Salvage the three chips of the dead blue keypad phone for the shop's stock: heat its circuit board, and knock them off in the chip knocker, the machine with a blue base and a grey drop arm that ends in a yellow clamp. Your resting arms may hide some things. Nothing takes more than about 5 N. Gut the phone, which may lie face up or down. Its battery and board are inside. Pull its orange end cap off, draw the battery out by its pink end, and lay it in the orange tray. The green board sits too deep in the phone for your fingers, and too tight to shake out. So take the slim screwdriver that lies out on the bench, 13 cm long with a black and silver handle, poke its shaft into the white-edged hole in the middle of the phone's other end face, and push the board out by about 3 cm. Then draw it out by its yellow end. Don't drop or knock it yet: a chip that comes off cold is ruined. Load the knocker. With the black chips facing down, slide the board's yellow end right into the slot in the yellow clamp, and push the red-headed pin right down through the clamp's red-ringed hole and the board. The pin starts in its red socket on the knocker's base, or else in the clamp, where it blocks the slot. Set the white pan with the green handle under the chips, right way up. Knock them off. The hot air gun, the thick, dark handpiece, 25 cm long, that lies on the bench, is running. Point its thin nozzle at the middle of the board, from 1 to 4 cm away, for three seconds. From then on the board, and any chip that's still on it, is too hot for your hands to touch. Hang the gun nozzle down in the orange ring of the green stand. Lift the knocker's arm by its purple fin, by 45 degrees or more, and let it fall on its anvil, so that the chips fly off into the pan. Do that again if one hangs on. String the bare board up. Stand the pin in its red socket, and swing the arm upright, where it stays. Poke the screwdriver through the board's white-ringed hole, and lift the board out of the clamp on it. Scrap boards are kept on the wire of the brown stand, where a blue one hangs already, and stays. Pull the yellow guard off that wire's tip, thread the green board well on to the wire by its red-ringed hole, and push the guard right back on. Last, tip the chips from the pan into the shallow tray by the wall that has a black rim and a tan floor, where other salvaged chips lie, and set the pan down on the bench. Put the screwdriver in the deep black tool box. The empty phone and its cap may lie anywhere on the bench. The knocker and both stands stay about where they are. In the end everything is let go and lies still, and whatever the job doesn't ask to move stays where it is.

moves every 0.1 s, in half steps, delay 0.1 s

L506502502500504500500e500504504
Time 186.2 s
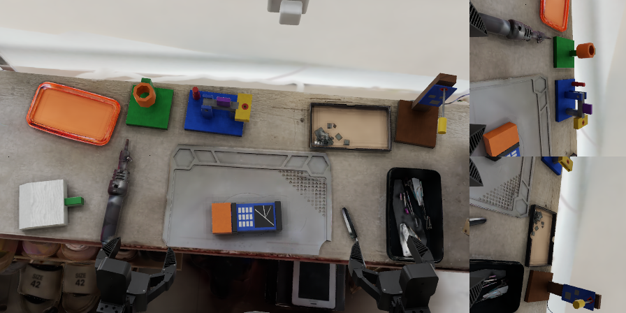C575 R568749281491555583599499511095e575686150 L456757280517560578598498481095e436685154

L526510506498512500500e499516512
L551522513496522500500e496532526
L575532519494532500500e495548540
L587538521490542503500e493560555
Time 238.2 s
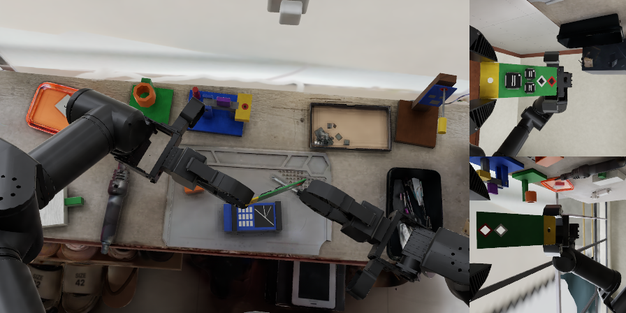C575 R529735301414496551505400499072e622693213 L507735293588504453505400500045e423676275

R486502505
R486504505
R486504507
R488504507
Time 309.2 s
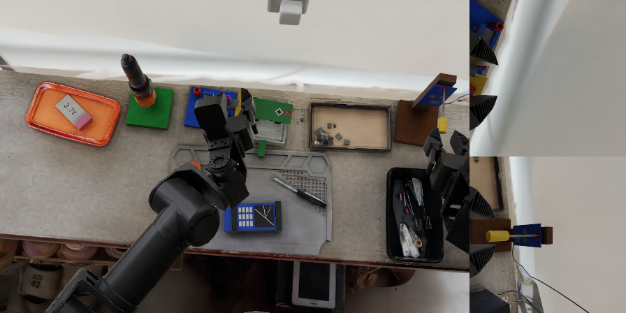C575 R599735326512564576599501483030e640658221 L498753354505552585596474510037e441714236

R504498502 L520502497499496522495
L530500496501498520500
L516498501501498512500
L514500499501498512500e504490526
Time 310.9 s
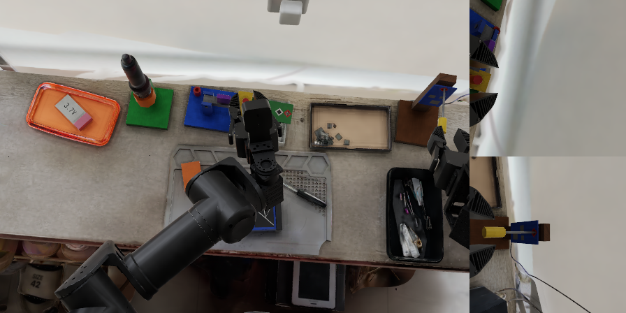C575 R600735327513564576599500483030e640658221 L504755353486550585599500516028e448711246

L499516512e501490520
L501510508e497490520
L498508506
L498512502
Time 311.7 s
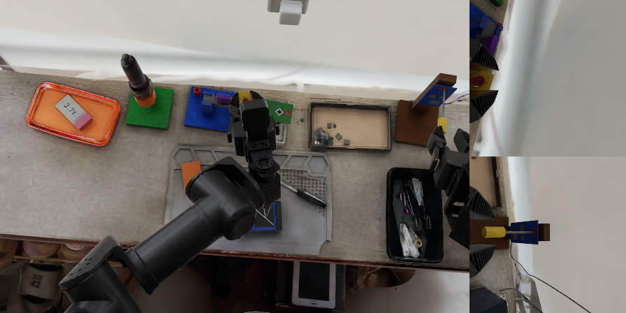C575 R600735327513564576599500483030e640658221 L504762355487550585599499516024e449710248

hold
hold
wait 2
R503514516500502500500 L500500500500500502495
R506526530 L500500500500500500495
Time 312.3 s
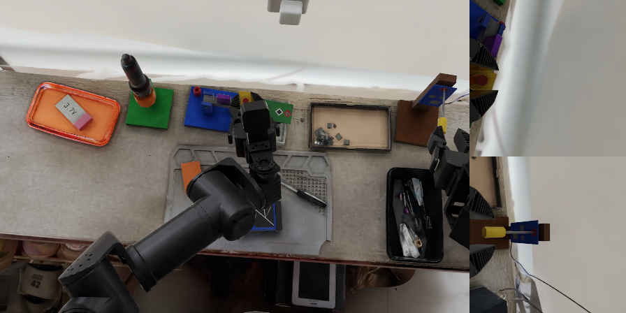C575 R600735327513564575599500483030e640659221 L504762355486550585599500516024e448709250

R504526530 L500500500500500500495
R506518526 L500500500500500500495
R503516522 L500500500500500500495
R501512518 L500500500500500500495e493492514
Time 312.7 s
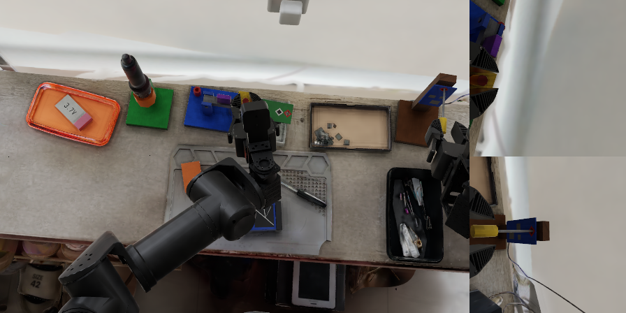C575 R601740332513565575598500482030e638663224 L504762355486550585599500516018e448709250

R501506510 L500500500500500500495e493490516
R498502504 L498498502500500502495
L500500500500500500495
L500494498500500500495
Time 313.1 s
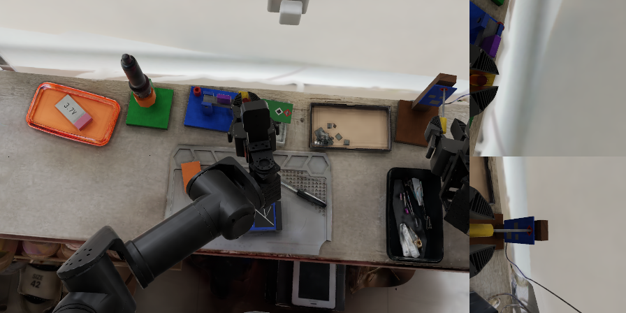C575 R602741334514564575598500482030e637665225 L504762355486550585599500516014e447708251

L500490498500500500495
L500486500500500500509
L500484500
L500486500
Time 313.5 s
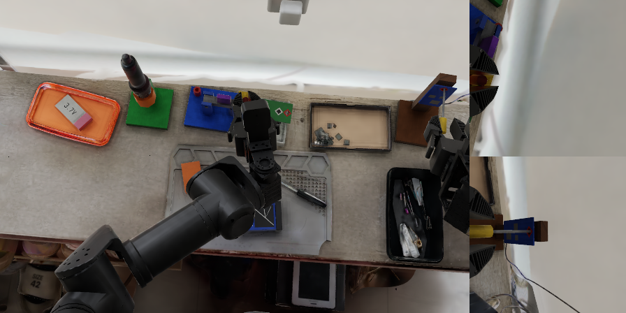C575 R601741334513564575598500482030e637665225 L504760355486550586599500516013e447708252

L500494502
Le495492512
Le495492512
hold
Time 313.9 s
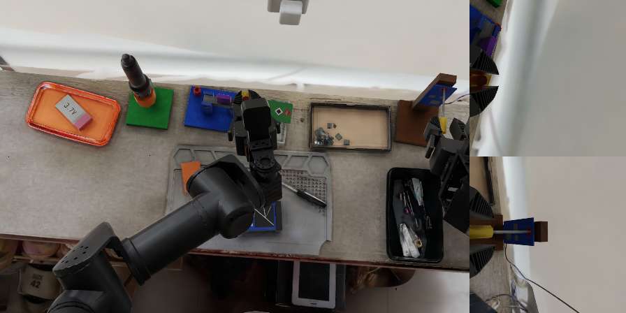C575 R601741334513564575598500482030e637665225 L504759355486550585599500516014e446707252

hold
hold
R500500500500500500470 L498484500498500500490
R500500500500500500470 L498468500
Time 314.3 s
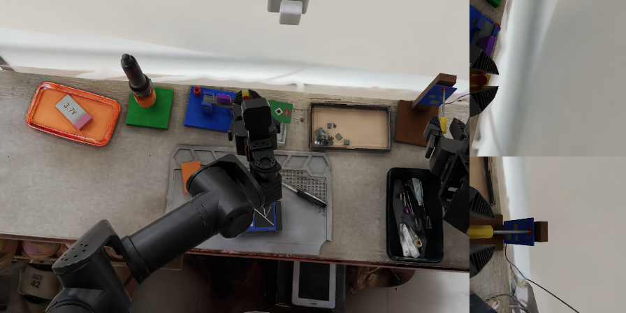C575 R601741334513564575598500482026e637665225 L504758355486550585599500516013e445707253

R500500500500500500478 L498442500502510498490
R500500500500500500485 L494430496502522498490
R500500500500500500485 L490442499502520500490
R500500500500500500485 L477470509502524500490
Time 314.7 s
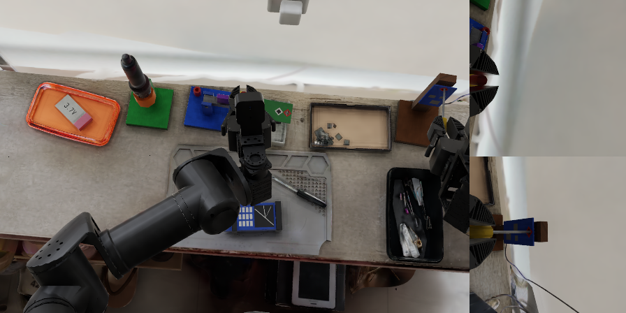C575 R601741334513564575598500482015e637665225 L502749355494551586600500507013e435704254

L461494512500534500490
R500500500490500501490 L433502518500536502490
R500502500482500503490 L439498518500536500490
R499500490488500503490 L441500518500536502490
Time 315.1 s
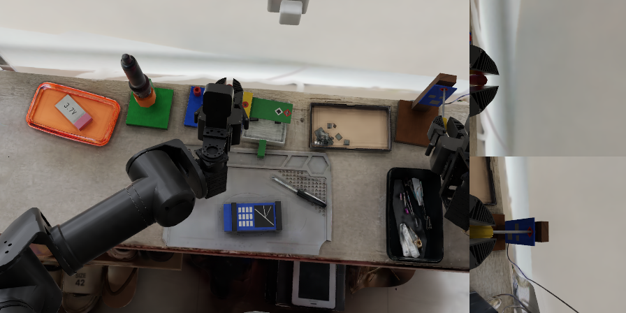C575 R601741334513568573598500482015e637665225 L494747357515550585599499483013e419697254

R496500476 L441502520500538502490
R494502468 L443520526500536502490
R494502468 L442538534500532502490
R496502476 L463534524500520502490
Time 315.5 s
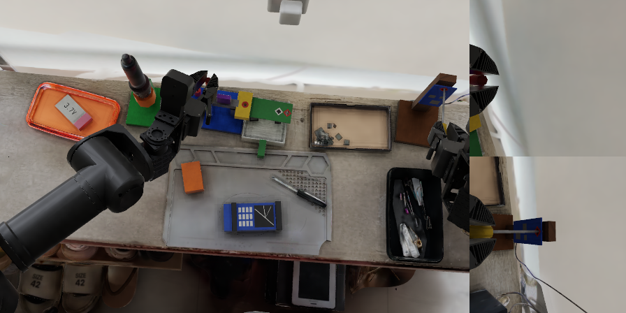C575 R601741330513570570598500482015e638663225 L485749362538550578590499456013e408689253

R497502480 L469534522500512502490
R497500480 L485536517500512500490
R495502480 L479540517500510500490
R495502486 L489528513500508500490
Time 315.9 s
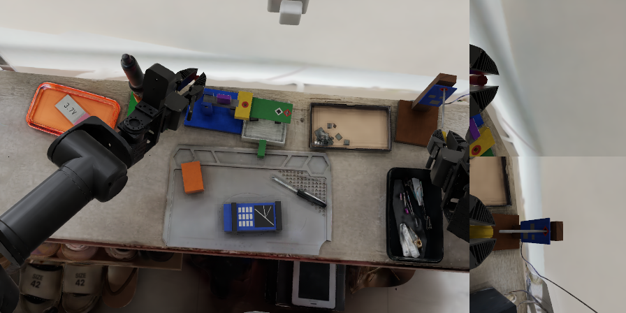C575 R600741327513570570598500482015e639661223 L479756366546550573584500447013e409689255

R498502492 L493524508
R500500496 L500520504
L502520502
L502520500
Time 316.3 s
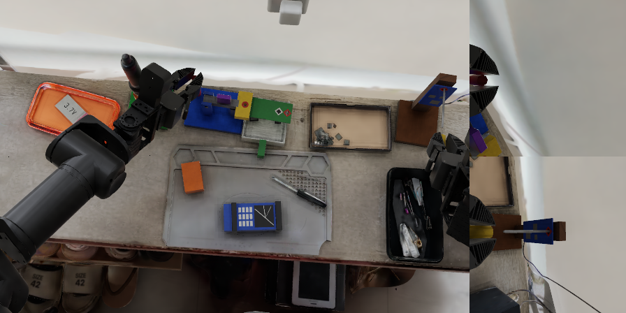C575 R600741325513570570598500482015e639661222 L478761368548550572583500445013e411690256

L502520498
L502518498
L502518498
L500516498
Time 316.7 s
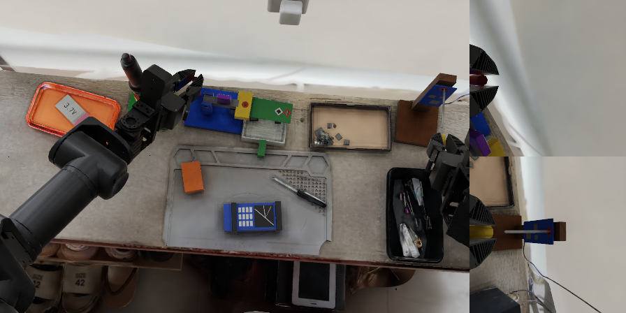C575 R600741325513570570598500482015e639660222 L478763368548550572583500445013e413691256

L500512496
L502506496
L502502498
L502502498
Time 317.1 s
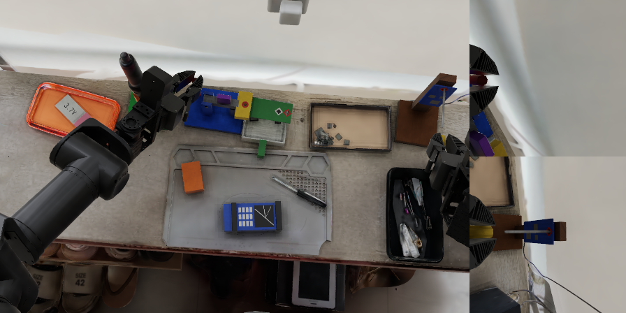C575 R600741325513570570598500482015e639661222 L478765368548550572583500445013e414692256

L502502498
L502502498
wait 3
R477516487 L502504498
R456532475500498500490 L502508498
R442540468 L502512498
R449544479500492500490 L500514498
R447552489502490500490 L500514498
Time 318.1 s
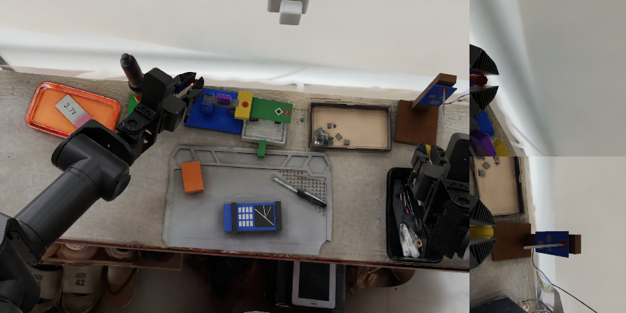C575 R592747321512570571599500484015e637666223 L478766368548550572583500445013e415692256

R455556491502490500490 L498516498
R455556489502490502490 L500516498
R455556491502492500490 L500516498
R453558491502492500490 L500514498
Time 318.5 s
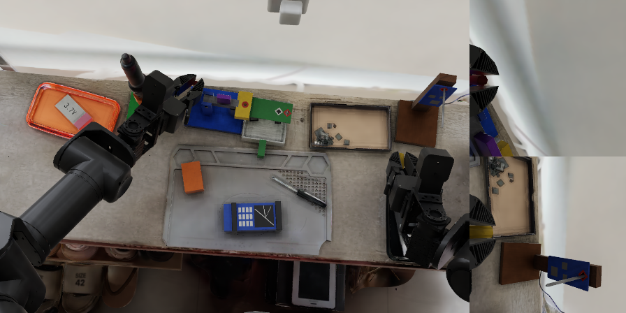C575 R582757320506568573600500491015e634675224 L478769368548550572583500445013e417693257

R453556491502490500490 L500510500
R455558491502490500490 L500504500
R455556491502492500490
R457558491502492500490
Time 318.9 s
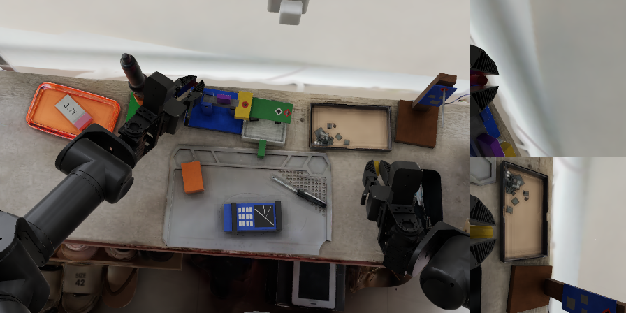C575 R573768318501566575600500498015e628684225 L478770368548550572583500445013e418694257

R457560491502490500490
R467550492500492500490
R484550495
R496550502
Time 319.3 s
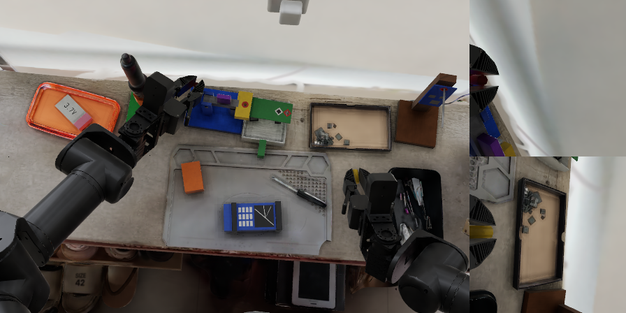C575 R565778317497565576600500504015e622691226 L478770368548550572583500445013e418694257

R500536498
R502514500500500498514
R500502502500500500513
R500502500500500500511
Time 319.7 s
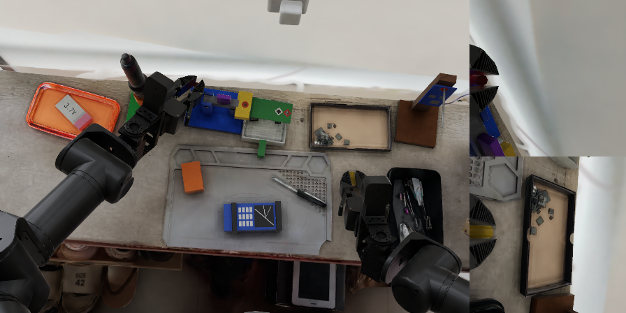C575 R565783317497565576600500504019e619694226 L478770368548550572583500445013e418694257

R500502500500500500505
hold
hold
hold
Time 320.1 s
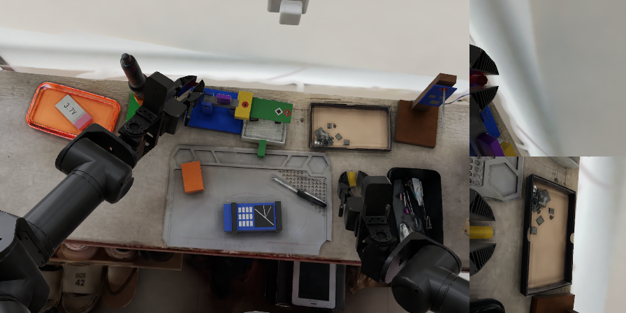C575 R565783317497565576600500504026e620694226 L478770368548550572583500445013e418694257

hold
R500484494
R499470490
R497468488
R497474490
R500478494
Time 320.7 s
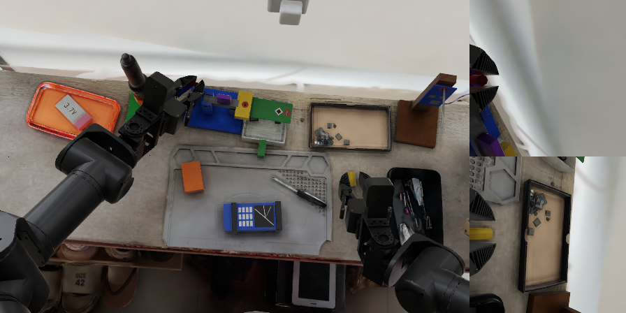C575 R564779315497565576600500504026e622692225 L478770368548550572583500445013e418694257

R502482496
R500484496
R500484496
R502484496
